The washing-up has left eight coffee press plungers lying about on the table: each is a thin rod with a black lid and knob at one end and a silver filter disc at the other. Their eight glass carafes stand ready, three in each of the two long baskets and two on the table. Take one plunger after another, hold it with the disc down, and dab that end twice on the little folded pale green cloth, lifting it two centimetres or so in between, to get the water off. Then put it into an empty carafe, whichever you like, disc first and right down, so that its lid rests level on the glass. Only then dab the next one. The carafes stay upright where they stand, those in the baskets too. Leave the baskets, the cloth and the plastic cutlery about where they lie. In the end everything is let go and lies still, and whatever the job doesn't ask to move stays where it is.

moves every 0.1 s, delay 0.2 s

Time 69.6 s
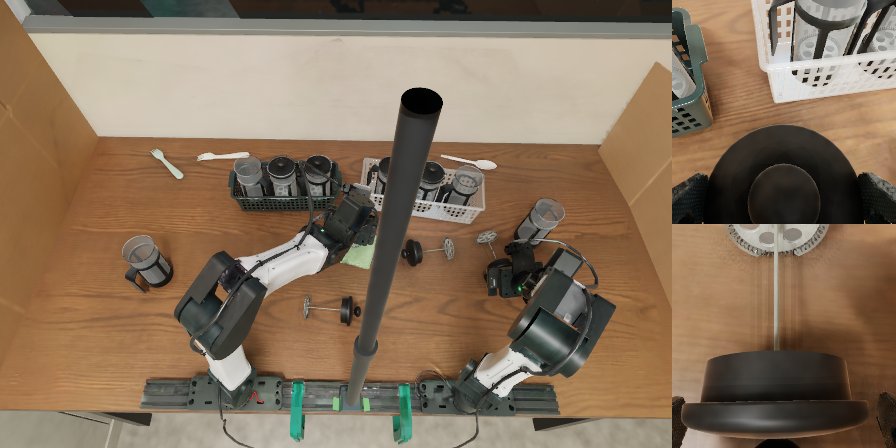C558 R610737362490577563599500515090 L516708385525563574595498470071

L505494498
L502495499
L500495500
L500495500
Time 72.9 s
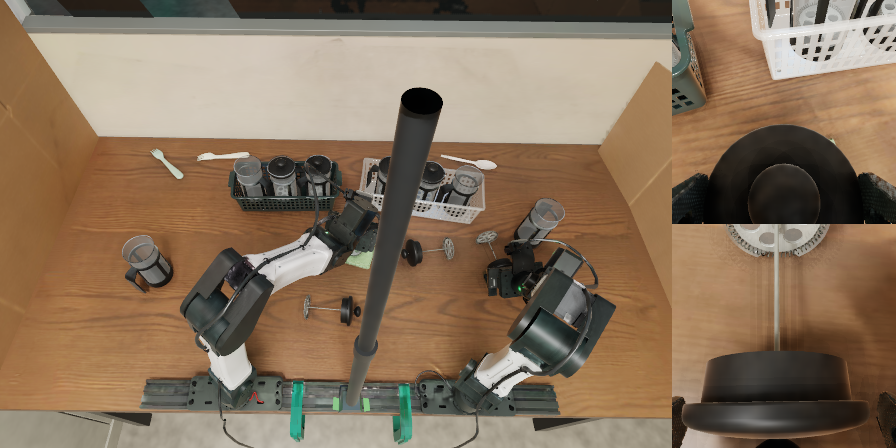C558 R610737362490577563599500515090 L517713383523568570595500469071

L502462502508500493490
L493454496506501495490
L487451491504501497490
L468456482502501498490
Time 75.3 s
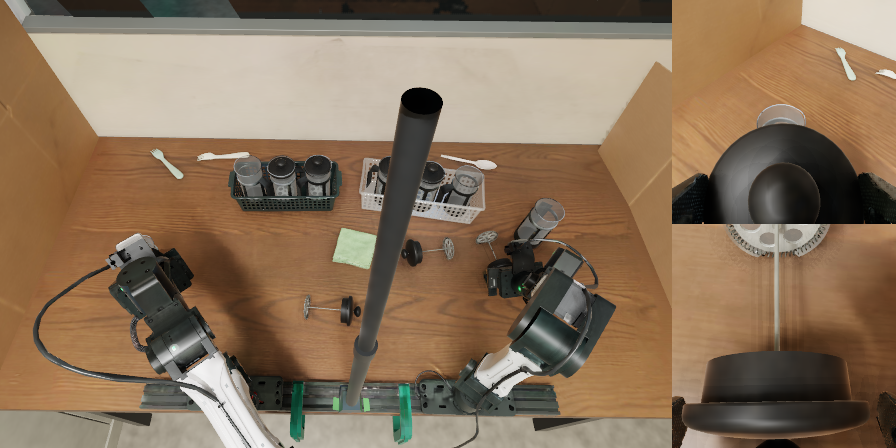C558 R610737362490577563599500515090 L413672334443543570577499563071

L499508505497503497490
L499508505497502497490
L499508505498502497490
L500506504498502498490
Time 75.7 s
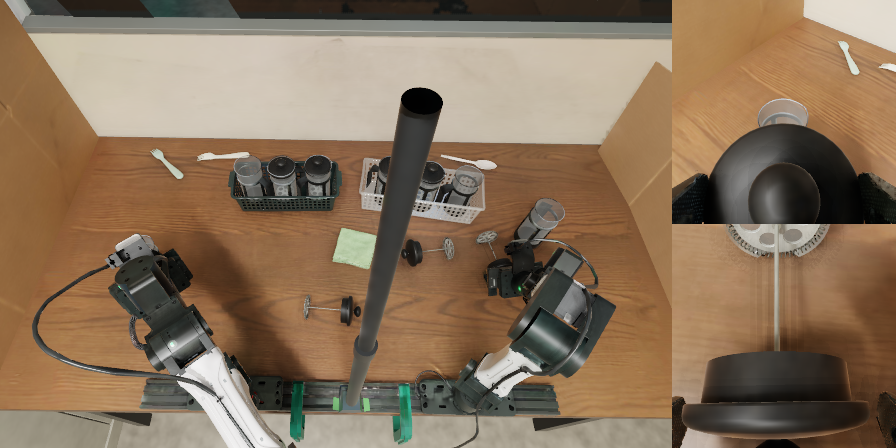C558 R610737362490577563599500515090 L412674335444545569577499563071

L501503502
L500502501
hold
hold
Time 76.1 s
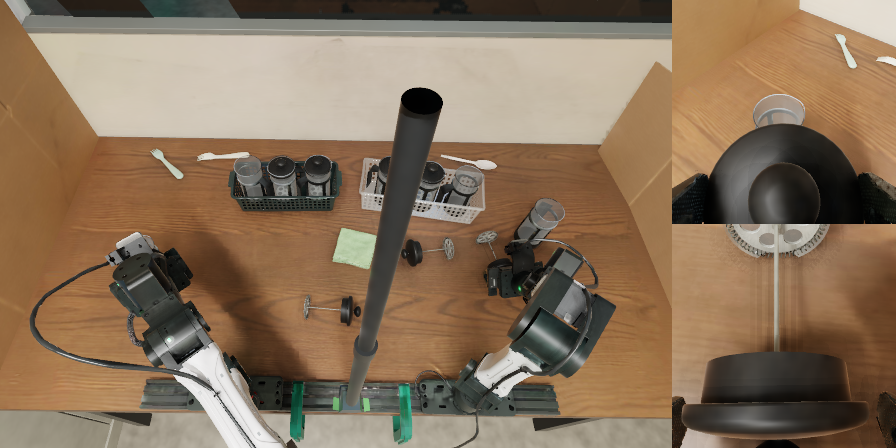C558 R610737362490577563599500515090 L412675336446547569578499562071

hold
hold
R500499500500500500460 L494501506
R500500500500500500460 L488501513
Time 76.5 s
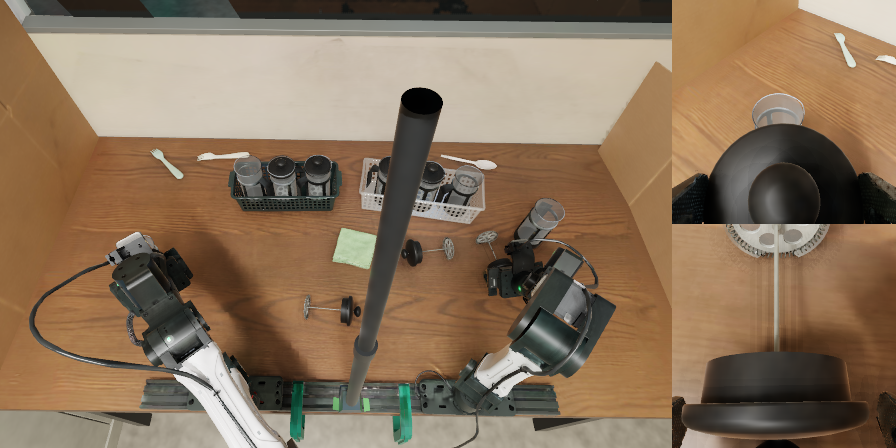C558 R610737362490577563599500515090 L412675336446547570579499562071

R500500500500500500460 L477502524501499501490
R500500500500500500460 L470503531502499501490
R503482505502500498460 L467506533502498501490
R507465510503500496490 L468509532501498501490
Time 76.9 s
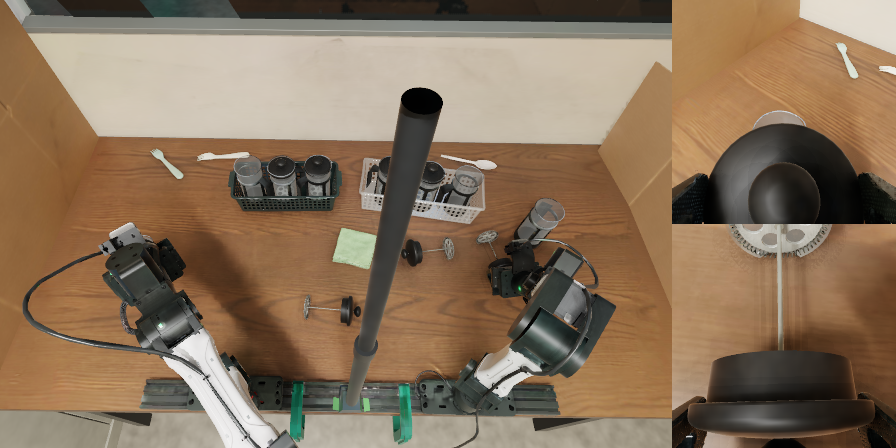C558 R610737362490577563599500515071 L407674342445545570578499562071

R495448511500494489490 L475510526
R483437510498488482490 L481510519
R465438511495479476490 L488507512
R456443512493474471490 L492503507
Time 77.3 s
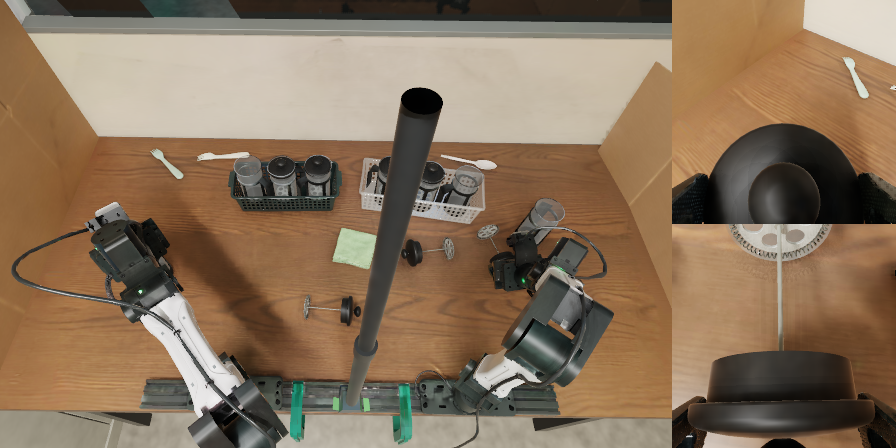C558 R607728364488579560598500519071 L396678354444544570578499563071

R448453515491468467490 L496500502
R447458516491465464490 L498499500
R447464519493462460490 L499498499
R447470522493461457490 L499498499
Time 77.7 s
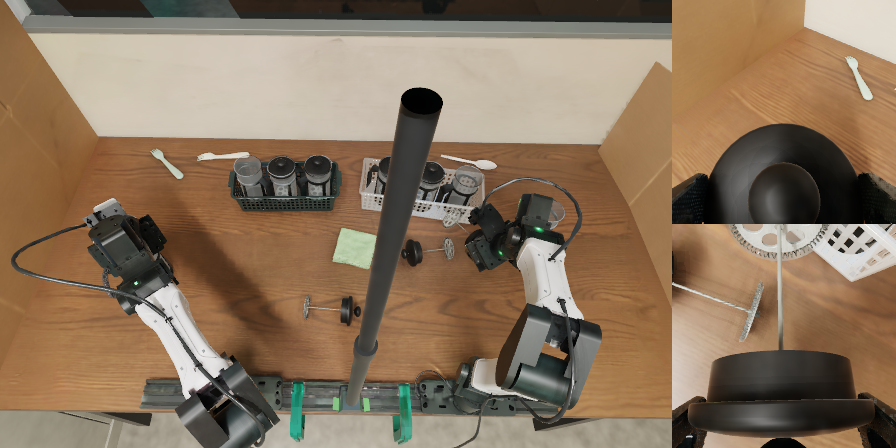C558 R586710368488588546583483554071 L394680357444545570578499563071

R446479522493459453490 L499498499
R445481524496458450490 L499498499
R447484524499458448490 L499498499
R448485523501458447490
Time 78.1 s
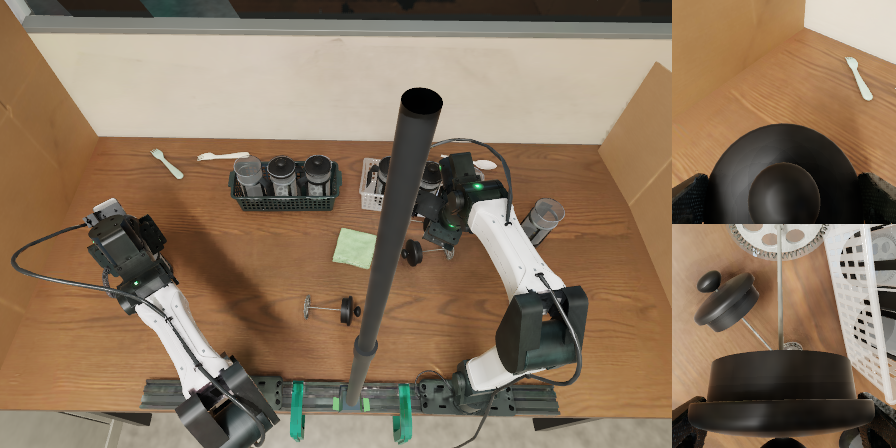C558 R560701374503594533535468588071 L394680357444544570578499563071

R450490522502460446490
R449493522503460446490
R454502518503466451490
R458508516504470457490
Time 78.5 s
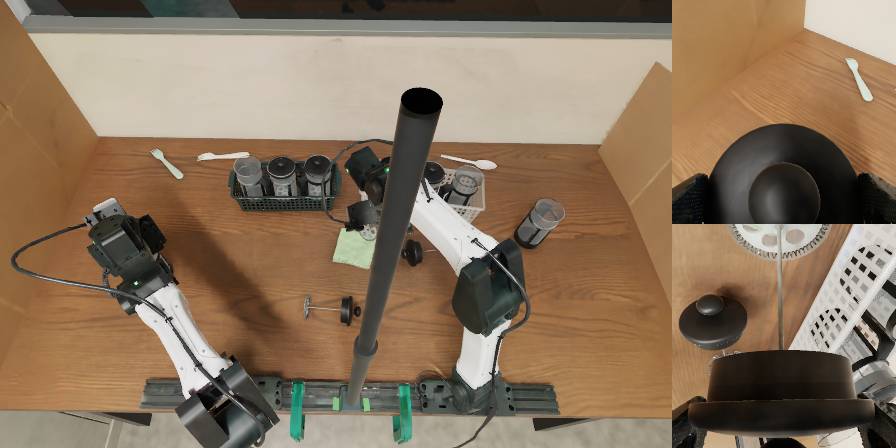C558 R536700380530588537472472592071 L394680357444544570578499563071

R475512512504480469490
R489513509504488479490
R502503507504495487490
R506496507505498491490
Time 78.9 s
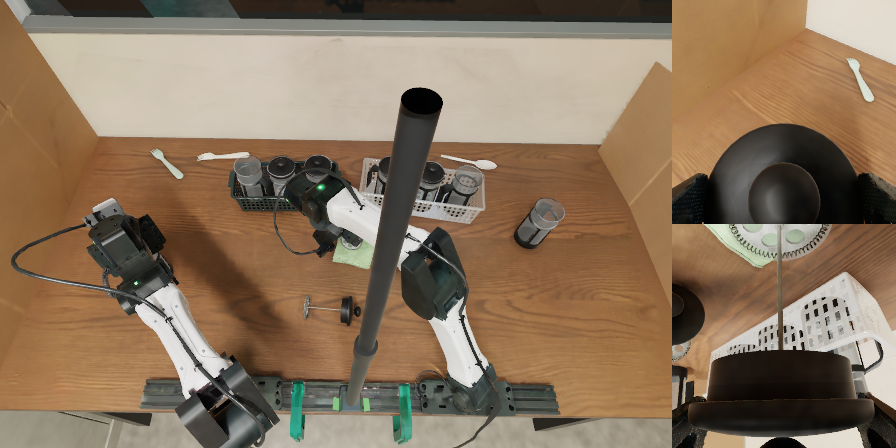C558 R519707382546576547437491577071 L393680357444544570577499563071

R506495506504499493490
R505496505504499494490
R505496505504499494490
R505496505504499494490
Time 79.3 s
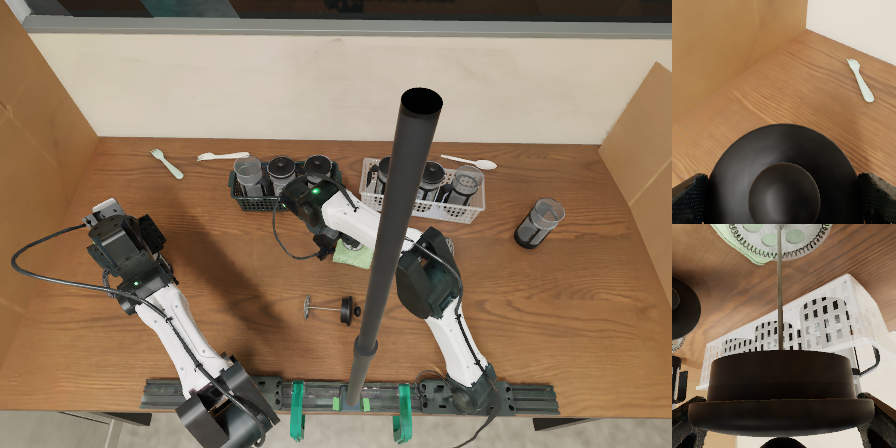C558 R519708382549573548435493576071 L394680357444544570577499563071

R504497504503499495490
R503499502502499496490
hold
hold
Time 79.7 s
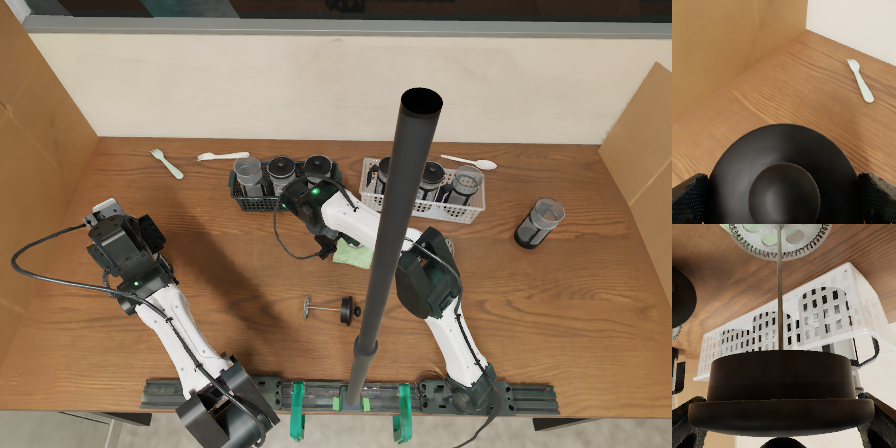C558 R520707383551570550434494575071 L394679357444544570577499563071

hold
R501502499
R501503499
R501503499
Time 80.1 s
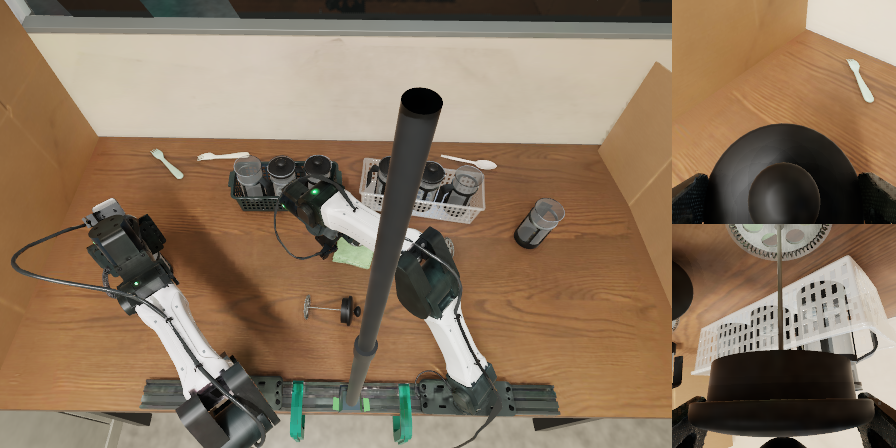C558 R521707384552568551434494575071 L394679357444544570577499563071

R501503498
R501502499
hold
hold
hold
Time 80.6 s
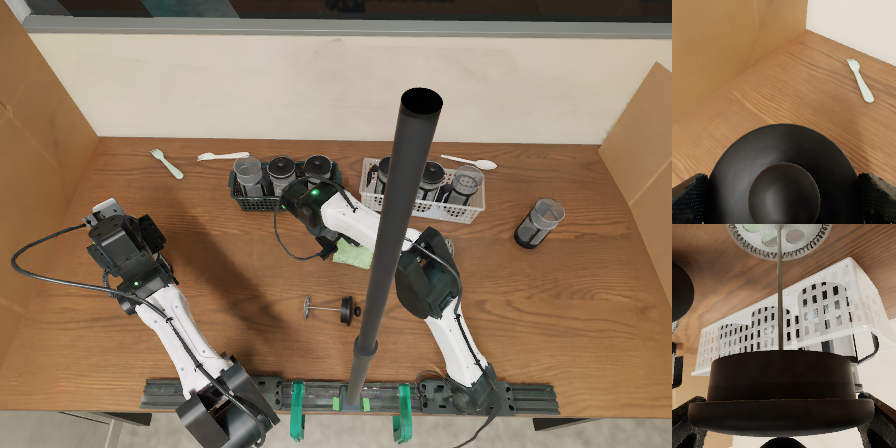C558 R521707384552568551434494575071 L394679357444544570577499563071

L500505502499501498490
L499511504497501497490
L497520506495501495490
L495528507493500494490
L495533508492501493490
L495536508491501492490
L495538508491501492490
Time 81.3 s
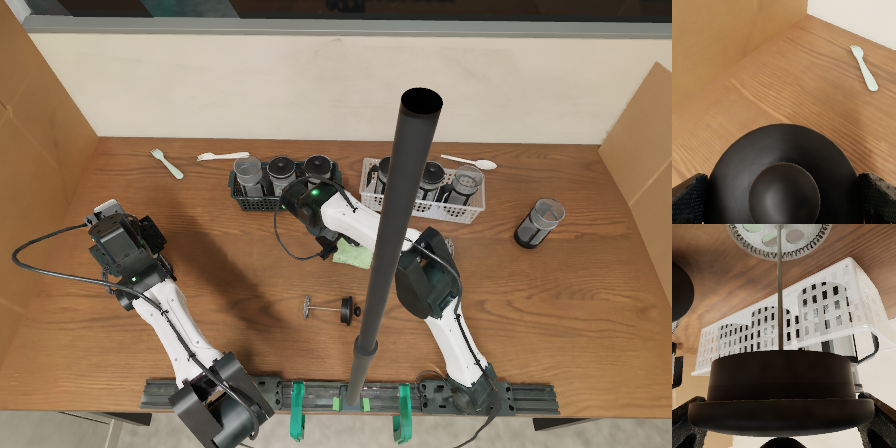C558 R521707384552568551434494575071 L392685358445550568577499563071

L495538508491501492490
L495535508492501493490
L496533507493501493490
L497528506494501494490
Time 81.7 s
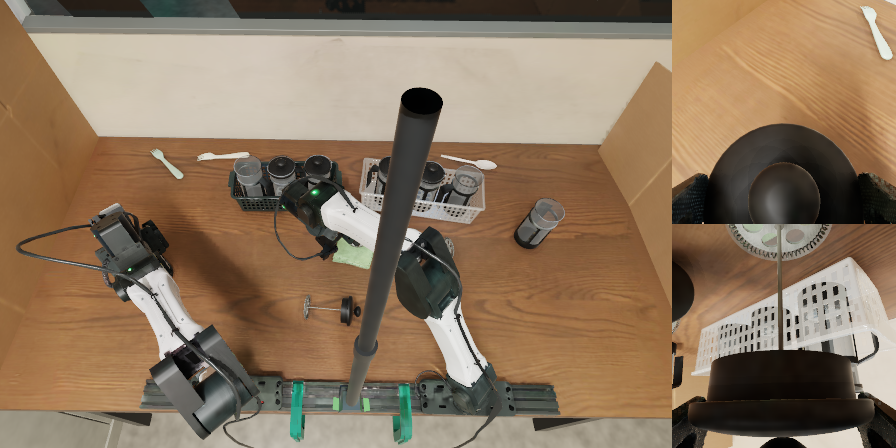C558 R521707384552568551434494575071 L391697361450560562577499563071

L497524506495501495490
L498520505496500496490
L498517504497500497490
L499514503497501497490
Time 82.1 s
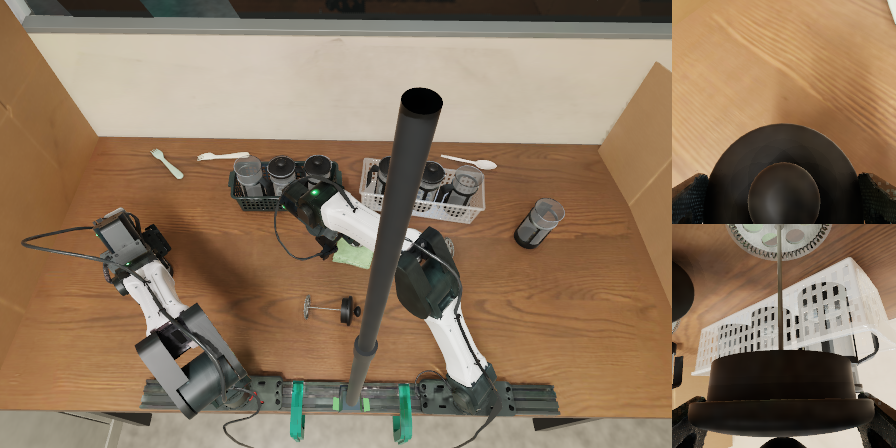C558 R521707384552568551434494575071 L389705362453567558577499564071

L501514502497501497490
L501511501497501497490
L501508501498501498490
L501506501
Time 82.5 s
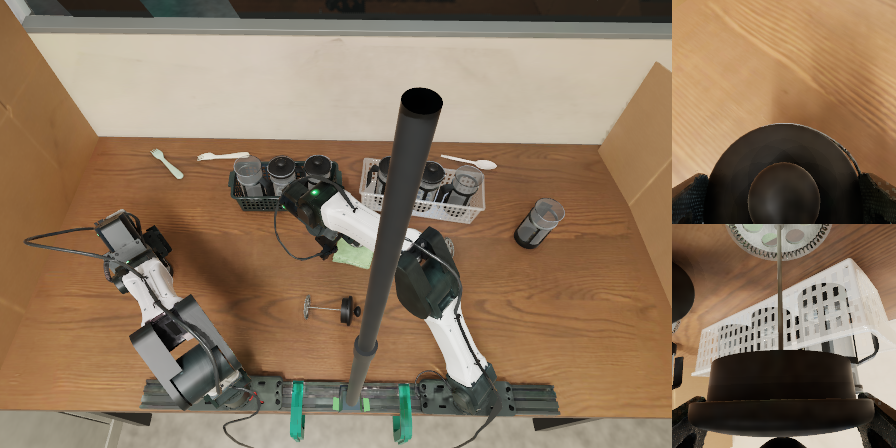C558 R521707384552569551434494575071 L389708363455569557577499564071

L501506501
L501506501
L501506501
L501505501
L501504501
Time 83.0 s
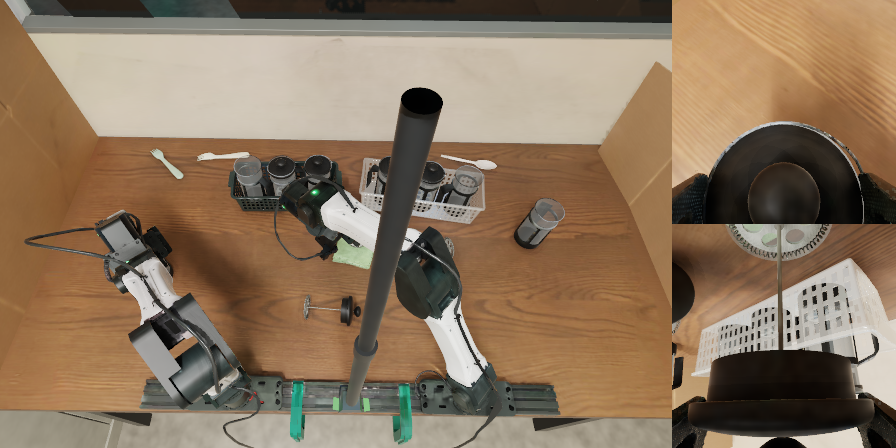C558 R521707384552569551434494575071 L389709363455569556577499564071

L501503501
L501503500
L501503500
L501503500
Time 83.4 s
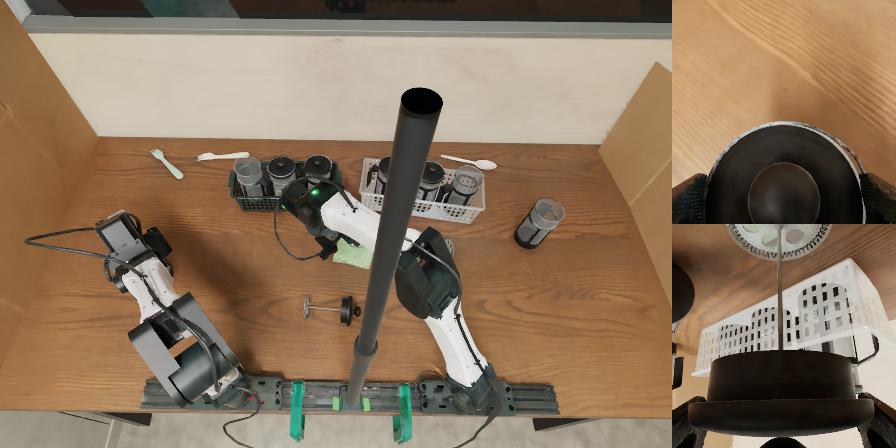C558 R521707384552569551434494575071 L389709363455569556577498563071

L501503500
L501503499
L501502499
L501502499
L501502499
L501502499
L501502499
L501501499499500499522
L500500499500500500522
L500479500502500502518
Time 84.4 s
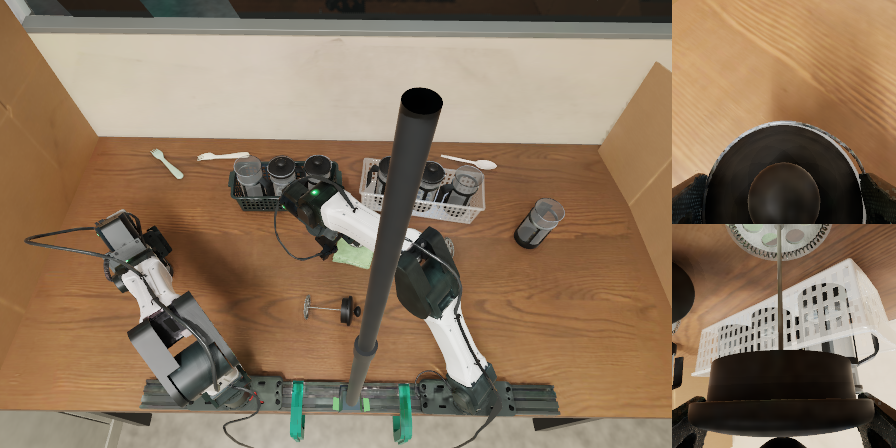C558 R521707384552569551434494575071 L389710363455570556577499563073

L498450502507500506500
R499510499497500499490 L499429498508499507500
R498521498495500498490 L498413497510499509500
R497530496492500498490 L483419498511495510500
